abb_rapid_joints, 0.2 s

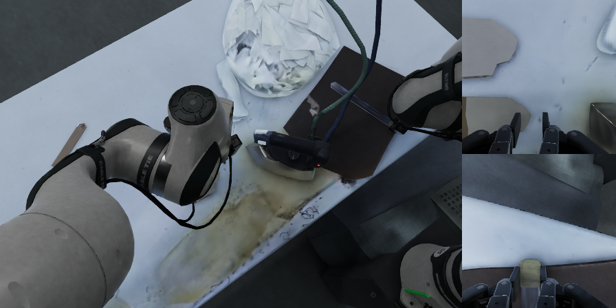R joints -11 10 -18 -160 15 169 120, 316 -505 16, 0 0 -100, -27 96 0, 27. L joints 4 38 -39 -116 36 146 -54, 490 -55 39, 2 -8 -100, -8 -99 8, 30. Camera 270 55 813, 27 -18 -95, -57 -82 0
T_ROB_R: MoveAbsJ [-11.0,9.9,-17.5,-159.7,15.4,169.0,120.1], vmax, fine, tool0;
T_ROB_R: g_MoveTo 27.0;
T_ROB_L: MoveAbsJ [4.0,38.1,-39.2,-116.1,35.9,145.5,-54.0], vmax, fine, tool0;
T_ROB_L: g_MoveTo 30.2;

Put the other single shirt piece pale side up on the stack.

T_ROB_R: g_MoveTo 0.3;
T_ROB_L: MoveAbsJ [3.3,38.6,-38.5,-116.0,36.1,145.0,-54.7], vmax, fine, tool0;
T_ROB_L: g_MoveTo 30.6;
